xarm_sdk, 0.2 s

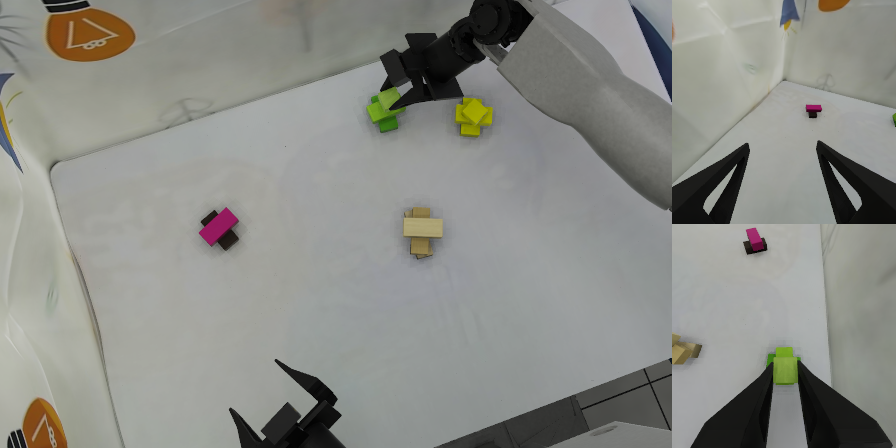R 642 -31 70, -2 68 -73, 100 4 1, 28. L 310 286 171, 84 40 -37, 43 -90 0, 80. Camera 295 185 1251, 17 -6 -98, -35 -94 0
right.set_servo_cartesian([642.1, -30.9, 69.6, 179.4, -43.2, 92.5])
right.set_gripper_position(262)
left.set_servo_cartesian([310.5, 285.6, 171.5, -179.7, -68.4, 24.9])
left.set_gripper_position(753)

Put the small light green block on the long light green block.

right.set_servo_cartesian([644.3, -30.7, 67.0, 179.7, -43.7, 92.6])
right.set_gripper_position(0)
left.set_servo_cartesian([309.4, 289.4, 170.9, -179.6, -68.3, 24.8])
left.set_gripper_position(758)
